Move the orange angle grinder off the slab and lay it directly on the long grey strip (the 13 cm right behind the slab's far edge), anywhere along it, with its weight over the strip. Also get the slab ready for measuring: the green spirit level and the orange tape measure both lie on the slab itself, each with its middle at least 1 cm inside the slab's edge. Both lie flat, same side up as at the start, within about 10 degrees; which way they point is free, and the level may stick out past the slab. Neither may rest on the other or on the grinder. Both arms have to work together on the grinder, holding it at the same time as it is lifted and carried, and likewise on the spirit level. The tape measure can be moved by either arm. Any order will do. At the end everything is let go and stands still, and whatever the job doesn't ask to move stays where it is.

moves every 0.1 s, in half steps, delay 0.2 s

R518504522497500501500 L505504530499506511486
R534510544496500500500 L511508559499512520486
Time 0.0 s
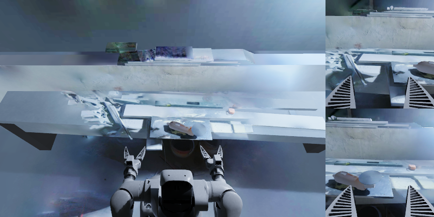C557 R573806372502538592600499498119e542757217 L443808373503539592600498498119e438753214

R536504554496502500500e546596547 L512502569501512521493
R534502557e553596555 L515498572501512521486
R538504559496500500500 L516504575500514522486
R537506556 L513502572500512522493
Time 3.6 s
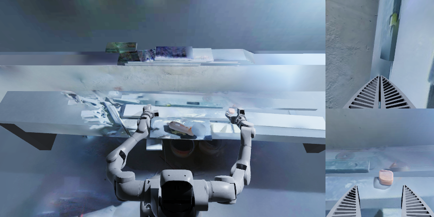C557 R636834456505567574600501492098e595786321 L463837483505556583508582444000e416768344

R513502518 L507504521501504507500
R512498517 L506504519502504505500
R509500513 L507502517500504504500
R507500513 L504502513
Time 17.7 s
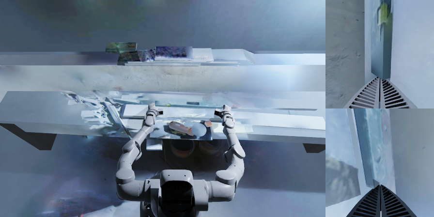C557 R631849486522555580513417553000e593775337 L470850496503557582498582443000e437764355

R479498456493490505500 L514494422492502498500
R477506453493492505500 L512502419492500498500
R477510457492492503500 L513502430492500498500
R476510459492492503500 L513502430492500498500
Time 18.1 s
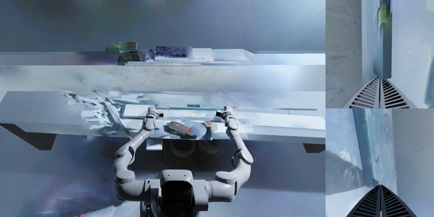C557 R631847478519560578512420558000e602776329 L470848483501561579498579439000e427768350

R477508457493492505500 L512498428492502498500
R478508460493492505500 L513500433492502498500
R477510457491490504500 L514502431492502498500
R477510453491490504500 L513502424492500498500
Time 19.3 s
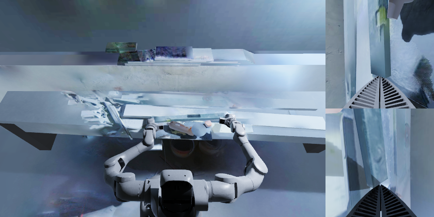C557 R630850459510569571508428569000e616771315 L469849452501569572499572431000e412772337

R475434501490498502511 L497442496486500497511
R446446504487496500535 L512450508485498495535
R433470504482496500526 L521474511481498493526
R420488503480494499515 L527490509479500494515
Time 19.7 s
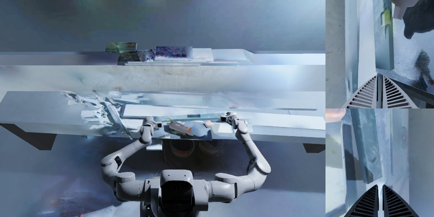C557 R628842459509573567508432573015e618769317 L467843451502574567500567426015e409767339

R443488507488496501500e477506533 L521490508487500496500
R441490506488496501520e473506536 L521492506487500496520
R433498500482496500520 L527500500480502495520
R419496502479494501512 L531496504479502494511
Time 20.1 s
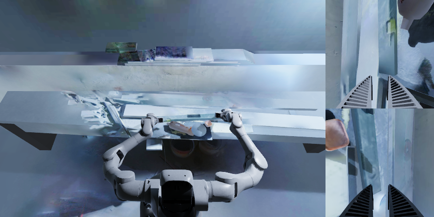C557 R616839458508581558505441581039e614768324 L471840452504582557503557418039e412763345

R443490507488496501500 L521494506487500496500
R443492507488498501515 L524494505487500496515e521462535
R436502499482496500515 L529498501480502495515e526452542
R418496504479494501509 L523482516480500495509
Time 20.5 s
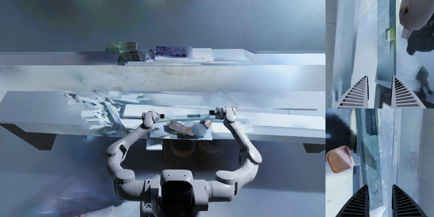C557 R603839457506588547503453588059e607767334 L477842451508589544504544410059e417757352

R443492507487496500500 L519486512486500497500
R440494508488496501509 L524494505486500497509
R432502502482496500509e458470553 L530498499480502495509
R420500503480494499506e448462559 L532494503480502495506e542444537
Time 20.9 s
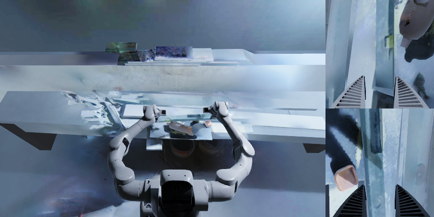C557 R593839457505592538501462593069e600765342 L480840454510593535505535406069e422750358

R446482513489496499500 L523494503487500496500e532446530
R451488509491496500500 L514482516493500496500
R453502499488496501500 L514488512490500497500
R453504499490496502500 L517496502488500496500
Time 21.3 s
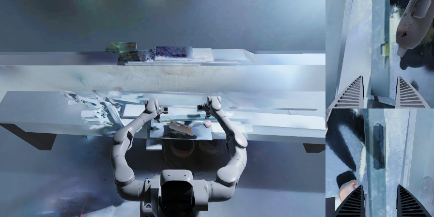C557 R581839457506596526498474596075e591760351 L485840454513596523506523403076e431742364

R460502500493496501500e474472525 L516496499490500497500
R467502499493496501500e480472521 L513498500492502498500e527468513
R481490511496500500500 L512498499495502497500e523466512
R481494506 L506488510
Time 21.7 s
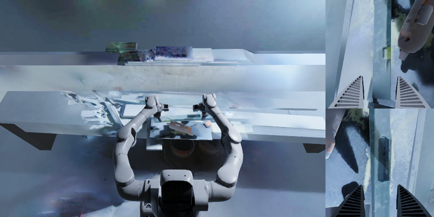C557 R574841456505598520496480598075e585757355 L487841454515598517506516401076e436738366

R479502498497496501500e488486510 L503490508498500499500
R484504496496496500500 L504498502
R488496505 L508498497495500497500
R483498503497498501500 L509500496e524480505
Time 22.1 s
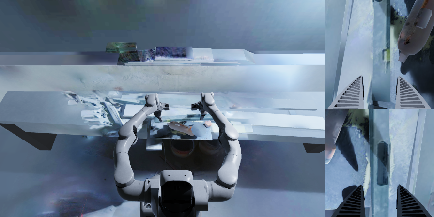C557 R571840457505598518496482598075e582754358 L488840455516598515506514401076e440734368

R486502497 L505500498e521478506
R490502497e497486505 L500490509
R493504496e503488504 L499492506
R501494507
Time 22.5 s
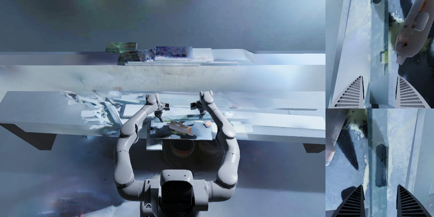C557 R569841456504599516495485599075e579752359 L490840454517598513505512401076e443731369

L500502496
hold
R496502498 Le509502500
Le509502500
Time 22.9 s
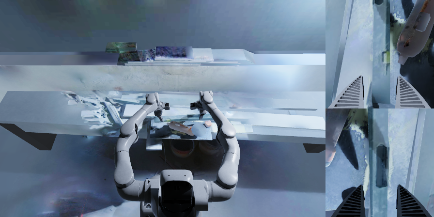C557 R569840457505599516496484599075e579751360 L490840454517598513506512401076e443730369

Le509502500
Le509502500
Le509502500
R502520501 L498520504e524504501
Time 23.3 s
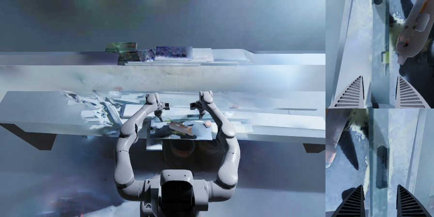C557 R569840457504599516495484599075e579751360 L490840454517598513506512401076e443730369

R501536503 L500536504e536508500
R496544498500500500500 L501536507
R494536495e500510496 L504526506
R496530494500500500495e504508496 L504526502498502499494e534510499
R500514504503500499495 L504524500497502501494e532508498
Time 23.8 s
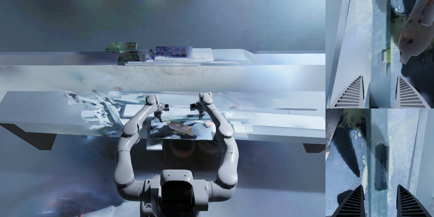C557 R569847457505599516496484599075e576753359 L489846455517598513506512401076e448732369

R496512503 L506520496
R498516499 L510522489e514504498
R498514499 L504514496e506498501
R496512498 L505514494e504496500
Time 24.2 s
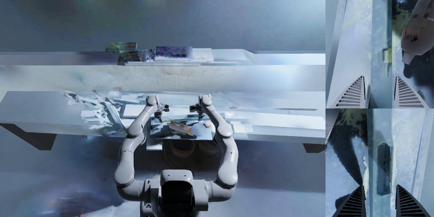C557 R569849458505598518496482598071e576754359 L489849456516598512506511401070e454733368

R496510498 L504510496e502494501
R498508499500498500475 L503506499501500498476e496494503
R496504498500498500475 L502504501503500499476e492494503
R496504498500500500490 L496498504502500501490
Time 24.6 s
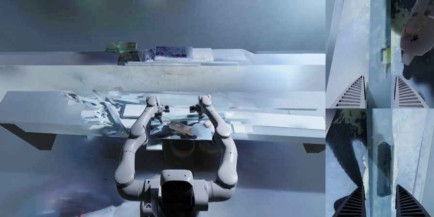C557 R569851458505598518496482598063e575754359 L490851455517598511505511401063e456734368

R497504496 L495494506
R499504497 L496498503500500500495
R499504497 L499498502500500500495e494504499
R502500496499500502460 L500496500500500500460
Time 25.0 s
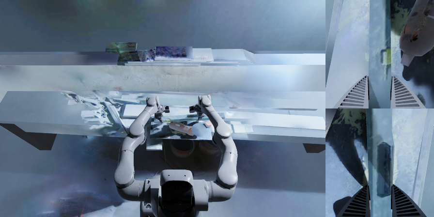C557 R569851458505598518496482598049e575754359 L490851455517598512505511401051e455733368

R502496496497500501460 L499496497
R502496496498500499460 L498496499
R500498496e513492500
Re515492501
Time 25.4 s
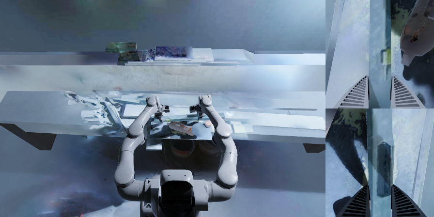C557 R569850458504598518496482598049e575754359 L490851455517598512505511401051e454733368

R502496501
hold
hold
hold
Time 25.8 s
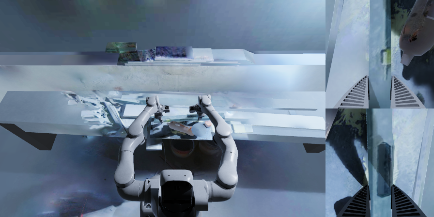C557 R569850458505598518496482598049e576753359 L489851455517598512505511401051e454733368

hold
hold
R501466498 L500466500
R501434498 L500434500
R501404503 L499404506
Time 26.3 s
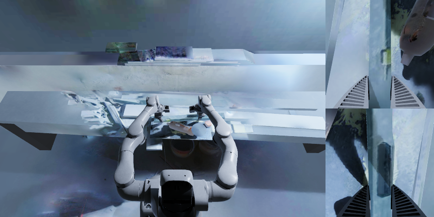C557 R569850457505598518496483598049e577752359 L489850455517598511505511401051e452732369

R503390504 L499394506
R496392500 L493396505
R487400494502502501490 L487404503503504499490
R470424476502508501490e540444500 L474428498502508501490
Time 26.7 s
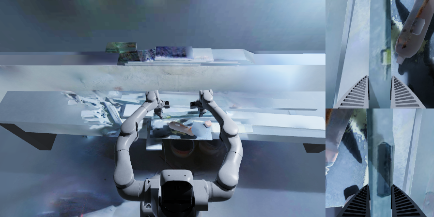C557 R569833457505598517496483598049e585745360 L489833454517598511505510401050e443726369

R458444463502512501490e536446500 L464448496502512501490e461452494
R467462472502508501490 L473472496500508500490e476460495
R462476472502508501490 L471478499501510498490
R452492458499512502490 L466492492501514498490
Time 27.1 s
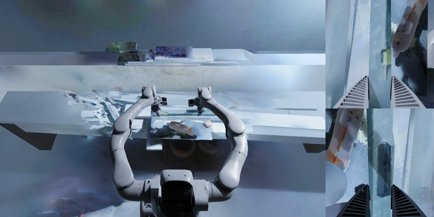C557 R563821451506598517501483598049e591737360 L484821453516598511500511401051e436718368

R445498450499512502490e503474504 L461500485500514500490
R444498447499514502490e499468506 L461500485500514500490e467480490
R443490449500514500490 L461500485499516497490e471478490
R441490453502512501490 L462492490501516498490
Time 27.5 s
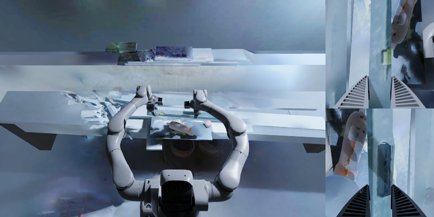C557 R555820443507598516510483598049e592734360 L476819452517598510492511401050e429715367

R442494451502512501490 L464494487501516498490
R440500445500512500490e474488512 L462500481498516499490
R438502445498512499490e467490513 L462502479496516498490
R443494449501512498490 L467500481499516497490
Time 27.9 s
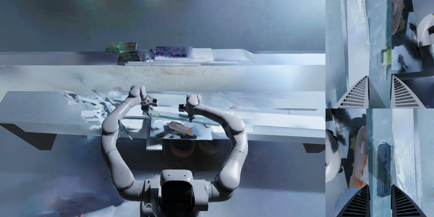C557 R543820432509598516521482596049e588731362 L466819450517598508481512402050e423712364

R439496447500512500490 L462502481499516497490e484482492
R440490445503514499490e452398516 L464502482499518497490e490480493
R437480451505516498490e444406514 L463488493501516498490
R435482443505520498490e438420512 L461492489501516498490
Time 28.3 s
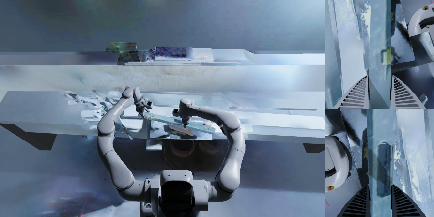C557 R534821423509599513528485595049e582725365 L458820447519598505472511405050e419711362

R431484436504520497490e437440509 L456500485500516500490
R431498436504520497490e438462507 L456514485500516500490
R435510438502520496490e441472506 L456528485499514502490e504504502
R453512456502514496490e454474502 L467526486497508501490e509500504
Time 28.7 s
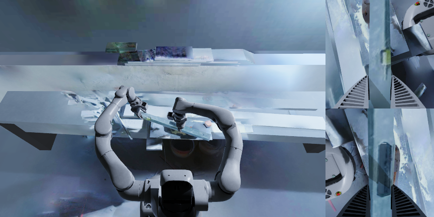C557 R525821415510599513536484592048e576717366 L452819445521598505463512408050e417710361

R474532485504508497490 L483534498
R491554496 L495556502501502498490
R494558490 L496564494
R496564489e484508501 L497568492
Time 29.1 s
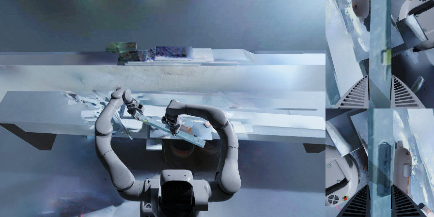C557 R517827408512598514543482589048e568715367 L446826444520598504458512410050e418713362

R501566494e484506501 L500568496
R502556496 L503566495
R504538497 L502548496
R504536496 L503540495
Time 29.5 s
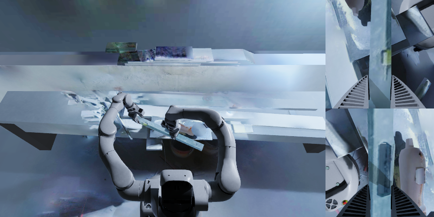C557 R516838407512598514543482589048e566718367 L445837444521598503457512410050e421719364

R504534497 L502534496
R504532496e489502499 L503532495
R506526496e489496499 L504526496
R505516498 L505522498e523512507
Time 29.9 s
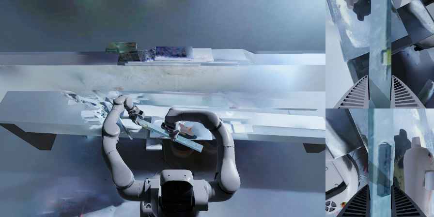C557 R516846407512598513543483589048e565722367 L445845443520598503458511410050e425724365

R507512499 L504518500e523510507
R506508501 L504508500
R507510499 L505508498
R507514499 L504512497
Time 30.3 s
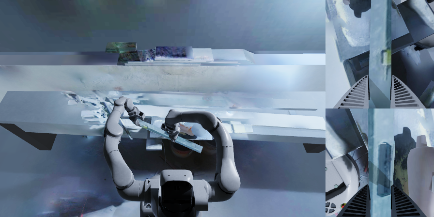C557 R515847407512598513543483589048e563722367 L445848443520598503457511410050e428726366

R507516499 L504514497
R508514497e494496499 L506514496
R510510498e494492499 L506510496
R509502500501502498524 L505504498500502500523
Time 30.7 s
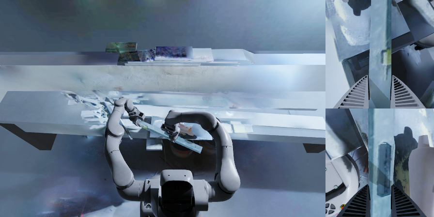C557 R515850407512598513543483589048e563723367 L445850443520598503457511410050e429728367

R509500500501502498524 L505502498500502500523
R509500500501502498523 L505502498500502500521
R509500500499502497505 L504502497
R509500500 L504502497
